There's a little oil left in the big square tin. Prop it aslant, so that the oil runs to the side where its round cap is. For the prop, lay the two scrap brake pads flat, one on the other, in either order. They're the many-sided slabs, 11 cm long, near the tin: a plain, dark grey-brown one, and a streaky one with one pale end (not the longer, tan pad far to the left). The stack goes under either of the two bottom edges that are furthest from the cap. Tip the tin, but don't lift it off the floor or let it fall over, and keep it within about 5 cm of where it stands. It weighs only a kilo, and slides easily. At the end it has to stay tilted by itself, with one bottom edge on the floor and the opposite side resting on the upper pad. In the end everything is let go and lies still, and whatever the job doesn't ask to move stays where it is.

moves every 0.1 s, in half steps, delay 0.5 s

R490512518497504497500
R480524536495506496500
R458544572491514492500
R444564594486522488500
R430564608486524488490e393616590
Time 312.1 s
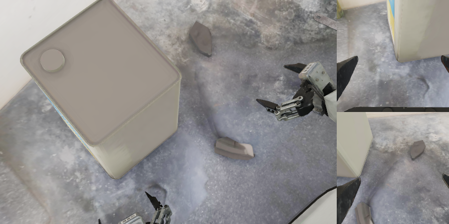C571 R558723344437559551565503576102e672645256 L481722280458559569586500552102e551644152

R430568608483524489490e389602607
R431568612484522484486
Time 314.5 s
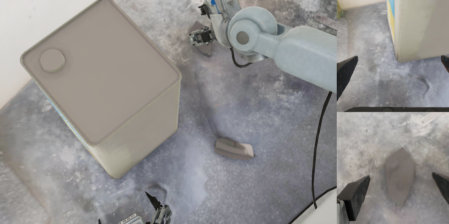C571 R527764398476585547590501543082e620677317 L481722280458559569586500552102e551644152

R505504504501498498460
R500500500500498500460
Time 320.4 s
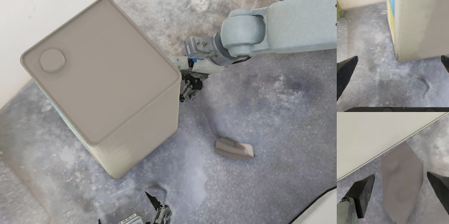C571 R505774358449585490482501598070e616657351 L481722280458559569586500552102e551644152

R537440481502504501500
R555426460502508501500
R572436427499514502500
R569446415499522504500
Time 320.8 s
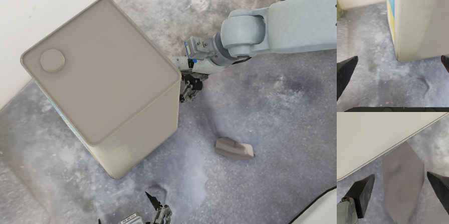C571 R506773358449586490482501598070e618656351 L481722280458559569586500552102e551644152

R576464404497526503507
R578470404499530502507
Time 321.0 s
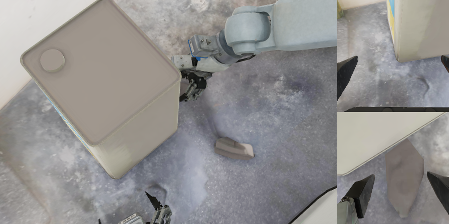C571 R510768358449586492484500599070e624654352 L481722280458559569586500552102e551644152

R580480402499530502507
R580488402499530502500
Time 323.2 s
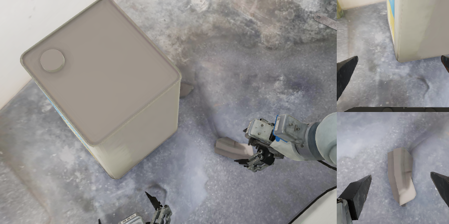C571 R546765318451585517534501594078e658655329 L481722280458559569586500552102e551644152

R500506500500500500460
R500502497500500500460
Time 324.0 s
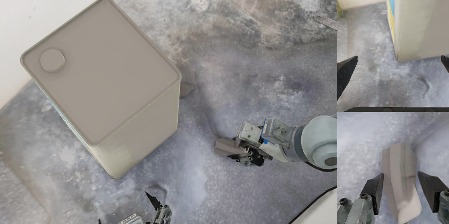C571 R544774320451585517533501594047e654659328 L481722280458559569586500552102e551644152

hold
R500488503
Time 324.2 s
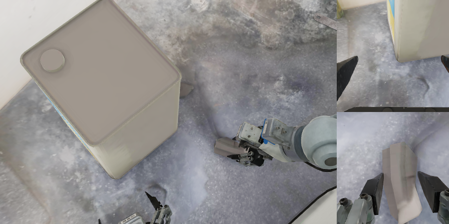C571 R544774320451585517534501594047e654659328 L481722280458559569586500552102e551644152

R498474506
R478452539500494500490
R456438568500488503490
R435438602503480505490
R431450607503474505490
R432462615505474504490
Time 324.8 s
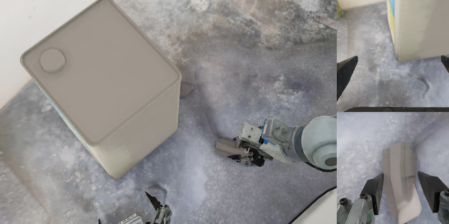C571 R545773319452586516533501594047e654659329 L481722280458559569586500552102e551644152

R435472615504472501490
R431480612504472501490
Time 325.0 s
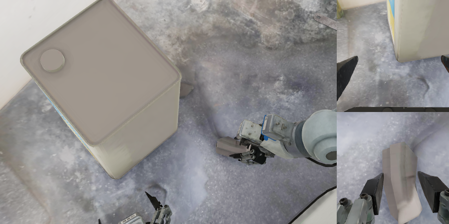C571 R543769324452587513529502596047e654656332 L481722280458559569586500552102e551644152

R431488609503472503466
R430498595502472501485
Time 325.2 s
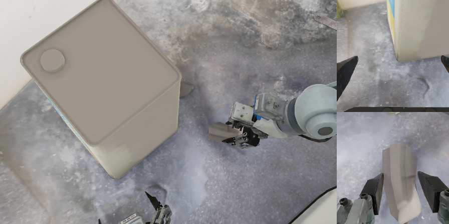C571 R536764332450586508519502598047e651653338 L481722280458559569586500552102e551644152

R434504588503474500500
R500500500500500500500
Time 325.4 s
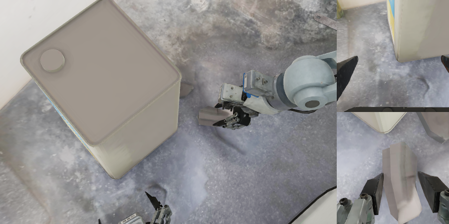C571 R530762342449586502508502600034e646651344 L481722280458559569586500552102e551644152

R500500500500500500500
R497506485496490499500
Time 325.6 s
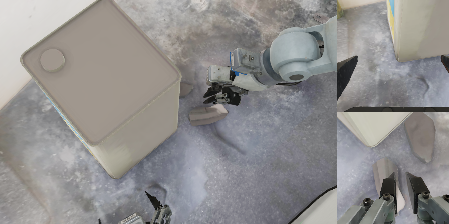C571 R523761351448585497497502600001e640650350 L481722280458559569586500552102e551644152

R475488523
R497494510
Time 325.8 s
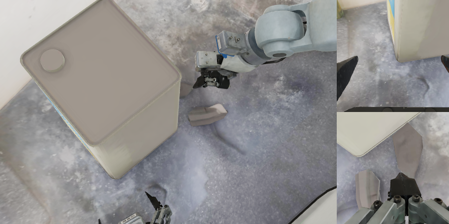C571 R517762359449585491487502599000e634649353 L481722280458559569586500552102e551644152

R497496503
R497496503
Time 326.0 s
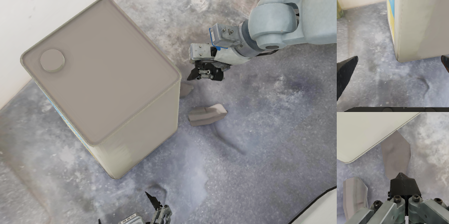C571 R520764356450586491488503599000e632650354 L481722280458559569586500552102e551644152

R507488495502500501517
R517482486502500501517
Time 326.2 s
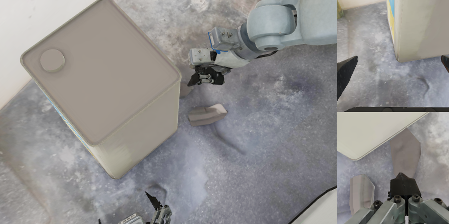C571 R517762358449585491487502599000e631650354 L481722280458559569586500552102e551644152

R541478464500498500540
R554474449500498500540
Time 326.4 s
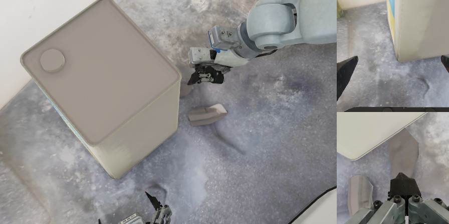C571 R517763358449585491487502599000e632649354 L481722280458559569586500552102e551644152

R559478442502498501540
R557482438502496501540
R543490452500496500529
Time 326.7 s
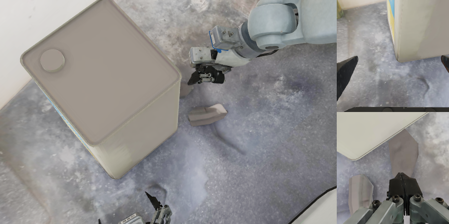C571 R518761357449585492487501599012e634648354 L481722280458559569586500552102e551644152

R527496468500498500516
R512498486500500500505
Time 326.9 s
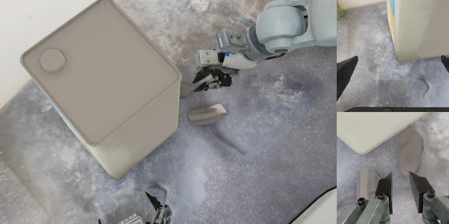C571 R524759353449586492486501599040e639646353 L481722280458559569586500552102e551644152

R505500494
hold
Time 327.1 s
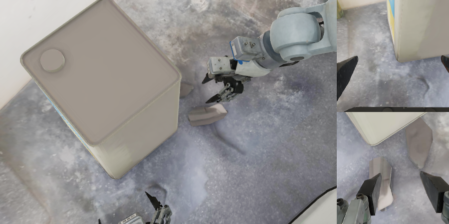C571 R530757348449585492485500599065e644644352 L481722280458559569586500552102e551644152

hold
R494512498
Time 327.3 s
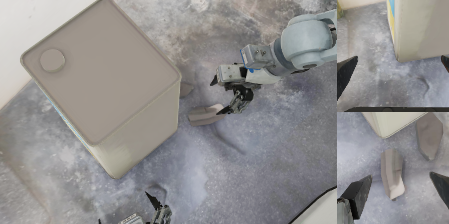C571 R533756345449585492484500599080e647643352 L481722280458559569586500552102e551644152

R485524496
R477546493
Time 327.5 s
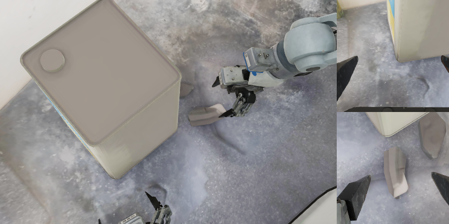C571 R533757344449586492484500599080e648643352 L481722280458559569586500552102e551644152

R473562495
R481566497500500500486
R490562497500500500486
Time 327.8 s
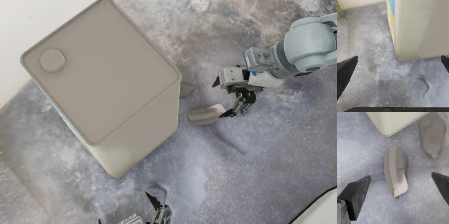C571 R533757344449586492484500599080e647643351 L481722280458559569586500552102e551644152

R500546500500500500485
R501530498498500499493
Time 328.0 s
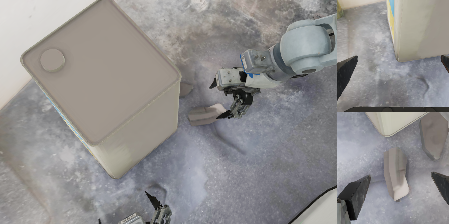C571 R530761343449585492484500599080e644646351 L481722280458559569586500552102e551644152

R503514500500500497460
R500504497500500500460
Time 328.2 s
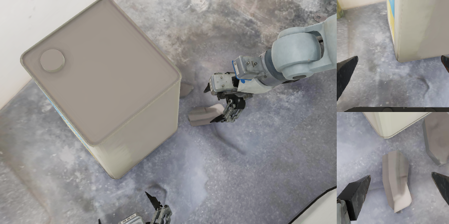C571 R527767343448585492484500599077e640650350 L481722280458559569586500552102e551644152

R498500499500500500460
R498500499500500500465
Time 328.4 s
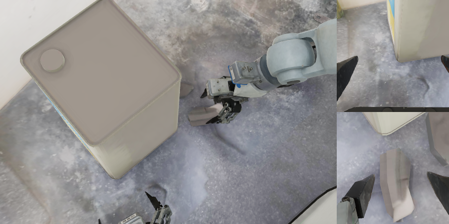C571 R527772343448585492484500599066e638652349 L481722280458559569586500552102e551644152

R500500500500500500466
R500500500500500500466
